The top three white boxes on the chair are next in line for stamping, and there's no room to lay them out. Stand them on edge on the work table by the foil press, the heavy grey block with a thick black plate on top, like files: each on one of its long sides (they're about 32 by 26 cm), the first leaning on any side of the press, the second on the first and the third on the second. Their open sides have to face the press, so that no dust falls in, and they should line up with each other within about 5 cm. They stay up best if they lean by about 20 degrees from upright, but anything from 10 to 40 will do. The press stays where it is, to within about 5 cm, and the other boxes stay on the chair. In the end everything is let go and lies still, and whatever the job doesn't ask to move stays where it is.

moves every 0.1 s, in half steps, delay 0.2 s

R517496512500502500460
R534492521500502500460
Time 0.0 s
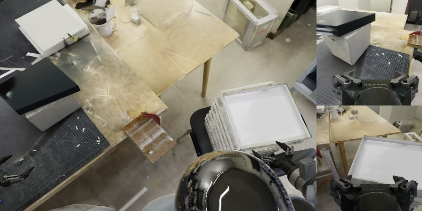C561 R608745342476560576595497532098e613704197 L379743327537556574589500455102e413699206

R553488533498504500460e557502532
R562490540496506500468e569498539
R549494531498504498480
R549494531498506498490
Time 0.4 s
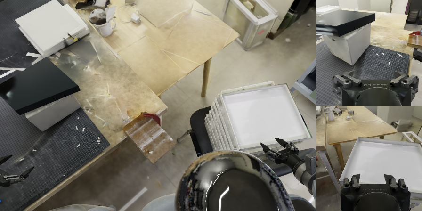C561 R617743348478561576596498529050e620705202 L379743327537556574589500455102e413699206

R559494536498508500500e557488534
R560490540498506500500e567476533
R561500534496504498500
R565498538498506498500
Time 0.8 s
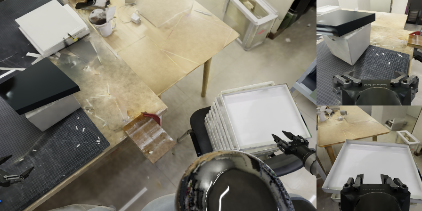C561 R626741354481562576597499526044e629704208 L379743327537556574589500455102e413699206

R561496538498506500500e555472535
R561494538498506500500e563458534
R565502536496504498500
R561502534496504500500
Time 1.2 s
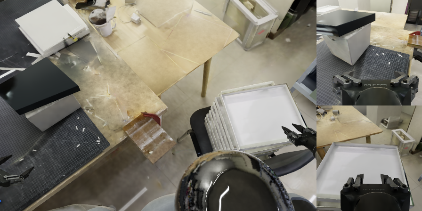C561 R639740363484563576598499522044e641700216 L379743327537556574589500455102e413699206

R561498538498506500500e549464537
R561500538e551452537
R555506529496504498500
R536506518
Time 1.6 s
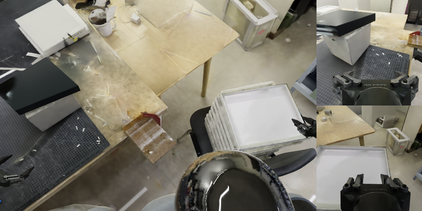C561 R649739370486563576598499519044e648694222 L379743327537556574589500455102e413699206

R529502517e530458519
R528500519e534446521
R533504513
R527504511
